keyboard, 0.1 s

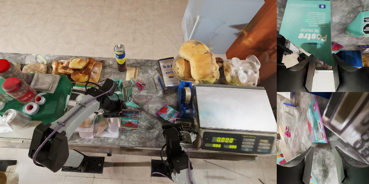R 176 846 203, 27 55 79, 34 72 -61, 42. L -60 788 253, 35 94 -2, 7 0 100, 33. Camera 894, 1 90 43, 100 -1 0

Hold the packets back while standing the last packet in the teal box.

R> w1 L> x1
